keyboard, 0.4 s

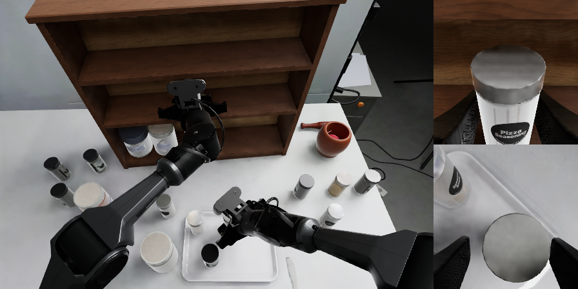R 29 705 245, -33 88 35, 73 0 68, 67. L -74 475 499, -10 27 96, 99 0 11, 43. Camera 778, -2 81 58, 100 2 0

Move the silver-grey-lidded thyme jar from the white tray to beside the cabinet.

R> a1 f3 w2 x18 L> a1 f9 w12 x43
